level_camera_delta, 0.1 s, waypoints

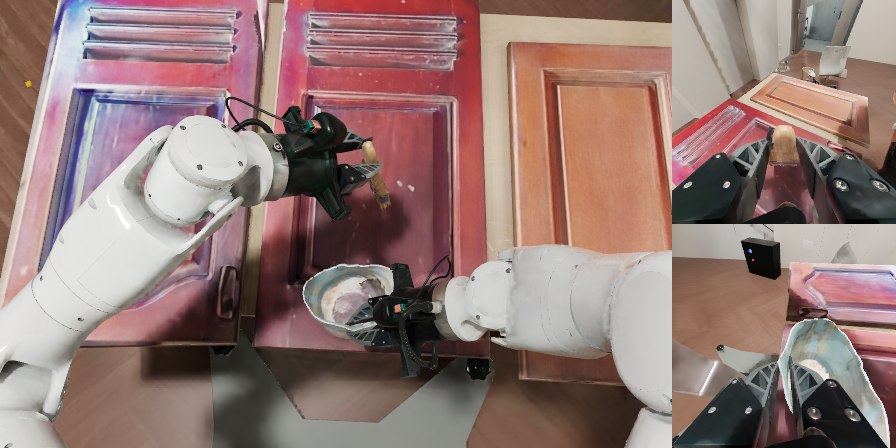R 33 875 116, -71 71 -6, -7 1 100, 8. L 39 721 310, 73 60 32, 42 -3 -91, 27. Camera 1001, 0 96 29, 100 0 0

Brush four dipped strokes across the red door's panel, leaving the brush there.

R499499500501499500496 L447457410499509505473
